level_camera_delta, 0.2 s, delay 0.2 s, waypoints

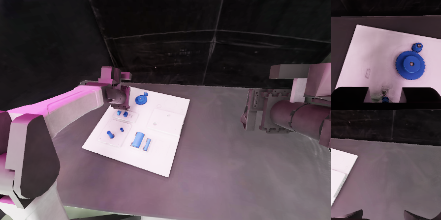R 249 351 202, 2 69 73, 100 0 -3, 74. L -203 530 386, 4 82 57, 99 2 -11, 10. Camera 566, -3 82 57, 100 3 0

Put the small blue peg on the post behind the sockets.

R500501500500500500500 L496492508506500497490
